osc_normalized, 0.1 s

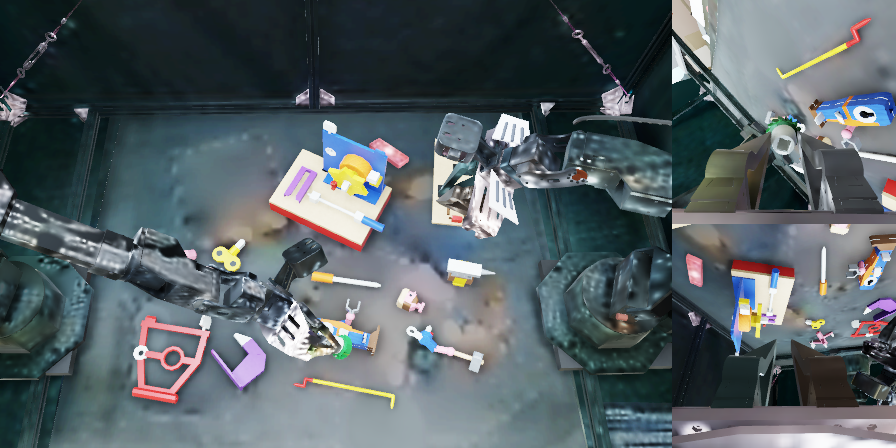R 101 -184 231, 22 59 -78, -95 32 -2, 13. L -74 -23 121, -13 -76 -64, 65 42 -63, 23. Camera -313 -21 961, 45 -1 -89, -1 -100 1

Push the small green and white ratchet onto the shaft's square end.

[0.000, 0.000, 0.000, 0.000, 0.000, 0.000, 0.56, 0.043, -0.059, 0.006, -0.071, 0.017, 0.080, 1.00]
